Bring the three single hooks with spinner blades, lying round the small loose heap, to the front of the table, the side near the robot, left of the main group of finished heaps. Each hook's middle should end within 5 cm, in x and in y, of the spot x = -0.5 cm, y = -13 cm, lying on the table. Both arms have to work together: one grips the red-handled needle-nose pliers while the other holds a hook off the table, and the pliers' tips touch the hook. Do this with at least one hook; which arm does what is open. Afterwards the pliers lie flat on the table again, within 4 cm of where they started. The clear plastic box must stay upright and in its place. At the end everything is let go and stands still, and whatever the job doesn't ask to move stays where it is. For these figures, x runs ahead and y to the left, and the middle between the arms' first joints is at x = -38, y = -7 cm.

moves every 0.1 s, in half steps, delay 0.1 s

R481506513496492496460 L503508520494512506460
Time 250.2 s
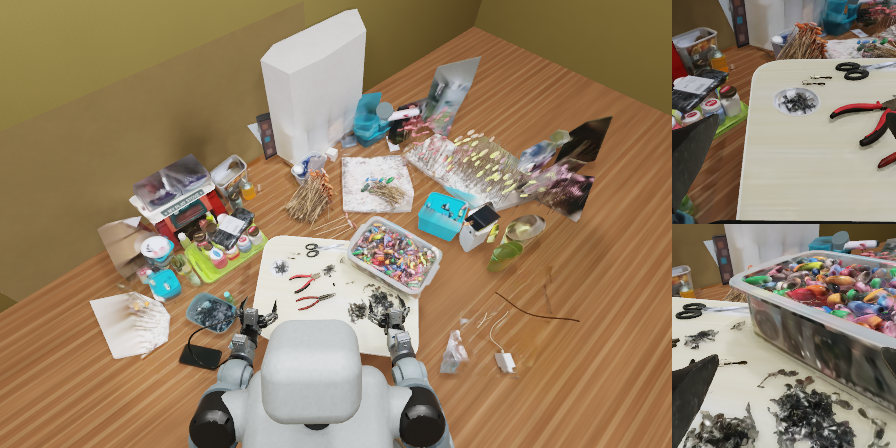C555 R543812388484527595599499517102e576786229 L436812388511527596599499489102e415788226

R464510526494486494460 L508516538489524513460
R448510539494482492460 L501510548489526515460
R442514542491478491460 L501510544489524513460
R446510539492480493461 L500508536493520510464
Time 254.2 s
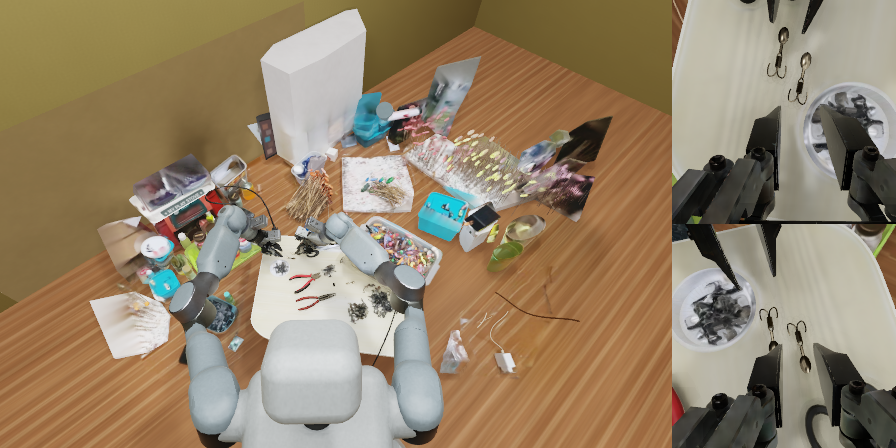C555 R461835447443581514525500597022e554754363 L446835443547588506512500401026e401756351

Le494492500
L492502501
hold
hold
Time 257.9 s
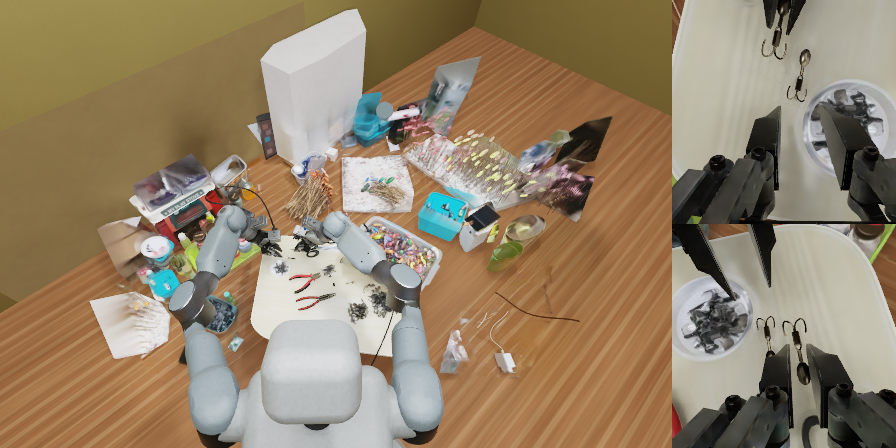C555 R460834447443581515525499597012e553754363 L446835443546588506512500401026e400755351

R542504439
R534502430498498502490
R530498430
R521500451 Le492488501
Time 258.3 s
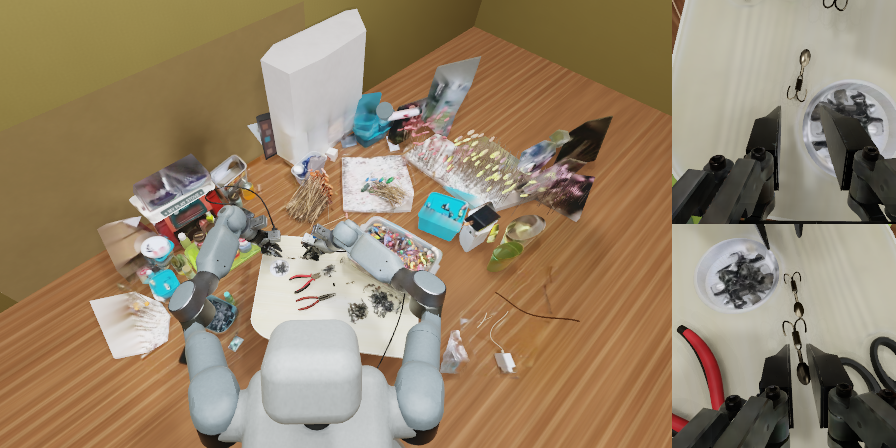C555 R470834436444581515526500597012e571756358 L446835443546588506512500401026e400755351

R521500451500500502490 Le492486502
R528500442500504502490e566490474 L496502498
R542504435e572484469
R529506450 L504500500
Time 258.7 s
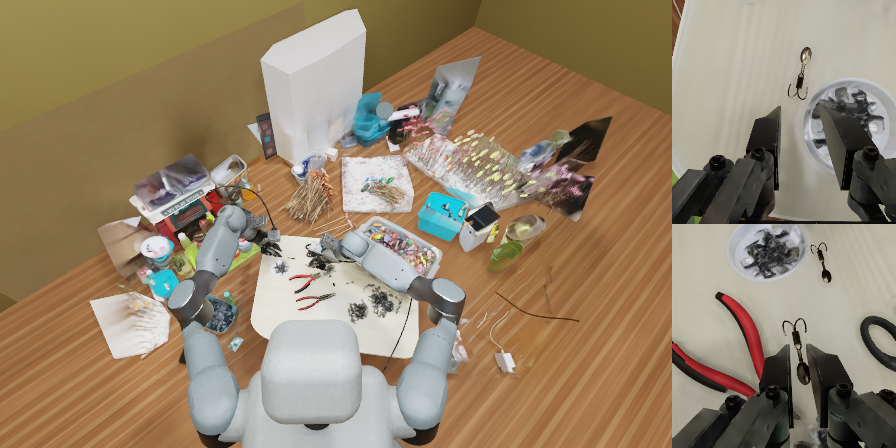C555 R477834426443580517528500596012e584757353 L446835443546589506512500401026e400754351

R525502450500500498490
R532504440
R540504433498502500490e562484464 Le492486502
R525502452e543476479 Le492484502
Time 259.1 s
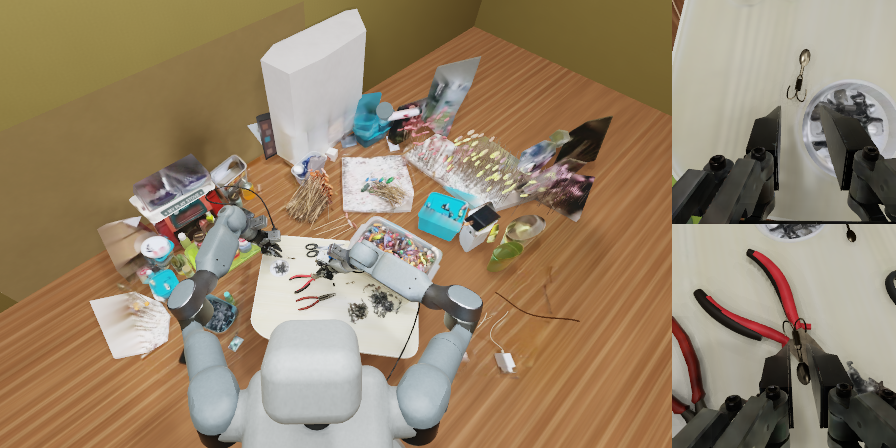C555 R483834418444581518530500596012e593755348 L447835443547588506512500401026e400754351

R527502452500500500490 L502506500
R535500446502502500490 L516508501
R542504433 L526510500500498498500
R525502448498500500490e535472478 L522508501
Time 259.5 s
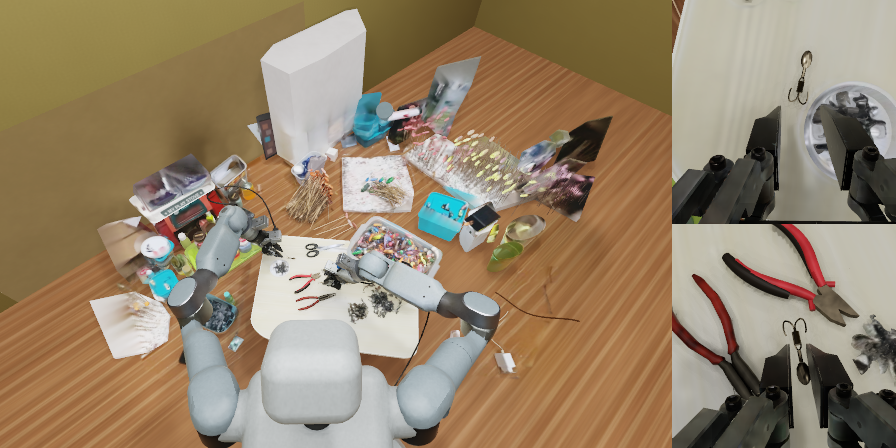C555 R491834408444581519532499595012e603752341 L447836444546589506512500401026e400752352

R523500452498502500490e533466480 L522512501500498498500
R537502448 L526516502
R544506435500502500490 L530522500500498498500
R527504450 L522516499
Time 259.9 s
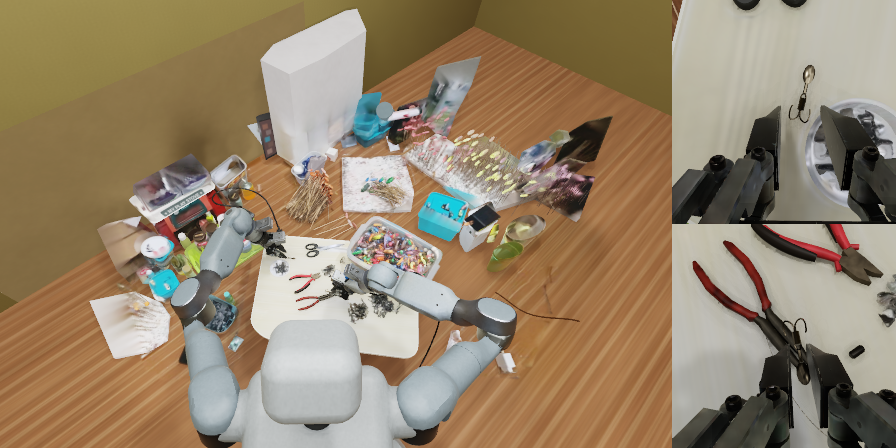C555 R499834397445581521534499594012e611747334 L452839444546589507514501401026e401754352

R525504448498502500490e528474472 L512512497
R533502444e534468464 L508510499e502490506
R544504435500502498490 L508514499e504490506
R527502452 L502512500
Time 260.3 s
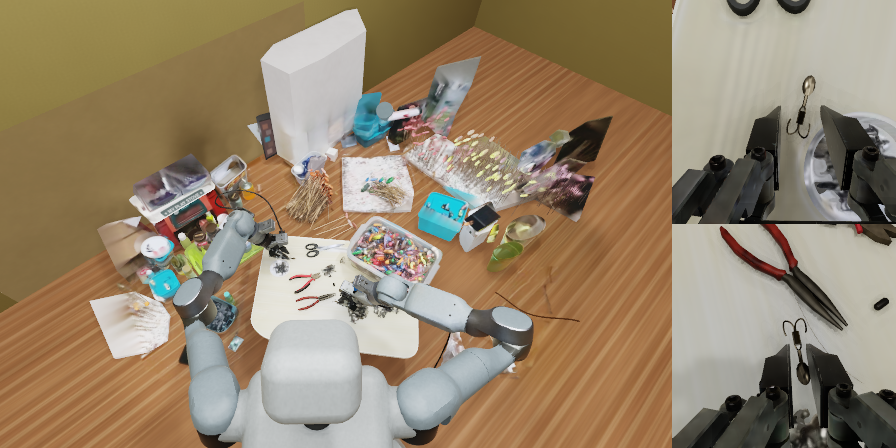C555 R505834389445581521536499593012e618743326 L453841444547588507514501401026e402754352

R525504450498502502490 L504508500
R535502444 L506506500
R546506433498504498490e533468444 L504508500
R527504450e520474465 L506506500
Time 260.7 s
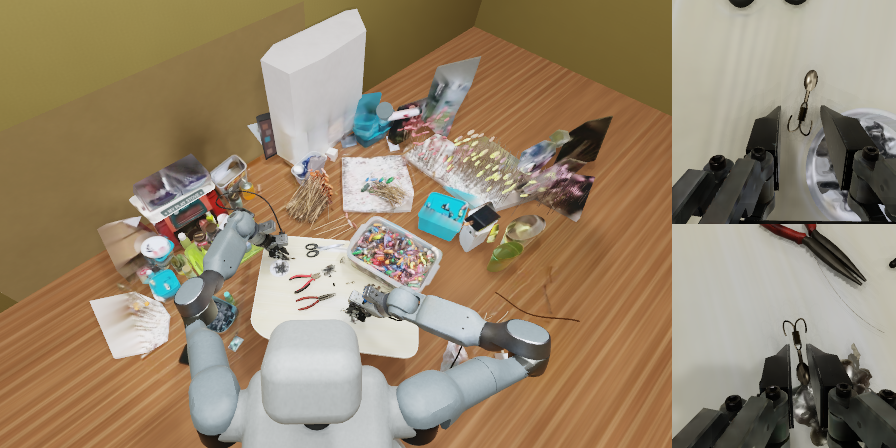C555 R513834378446581523539499592012e624739315 L452843444546588507514501401026e403754353

R523502452 L506508500
R529500454500502502490 L506508500
R527504456 L504508498
R510504473 L504508498498498500475
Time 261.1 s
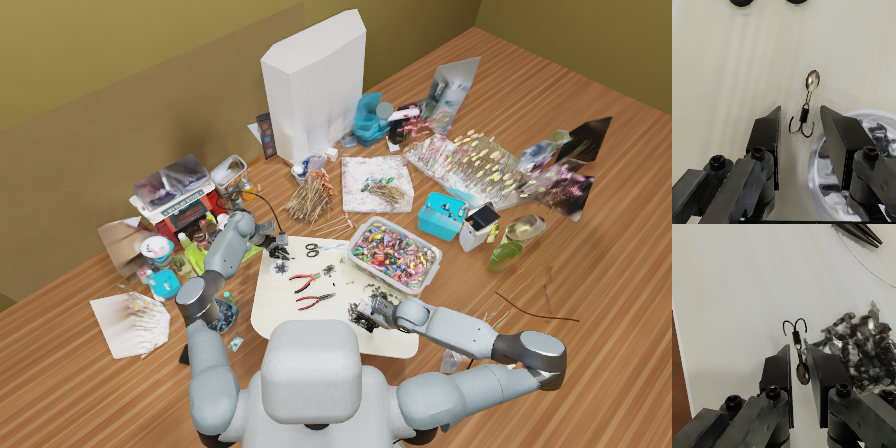C555 R519834370446581524540500592012e628735308 L453843444547588507514501401026e403755353

R499502490 L504508498498498500475
R498504496 L504508496500500500485
R500504496 L502508496500500500488
R500504496 L502508496498500500488
